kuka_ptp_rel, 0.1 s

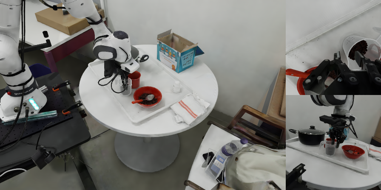R joints -11 24 -2 -138 15 163 -2, 483 -111 83, 4 8 -100, 42 90 9, 37. Camera 105 -928 855, 38 62 -69, 85 -52 0

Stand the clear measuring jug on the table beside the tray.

PTP_REL {A1 -0.07, A2 0.35, A3 0.09, A4 0.01, A5 0.24, A6 0.37, A7 0.04}
GRIP(38.3)
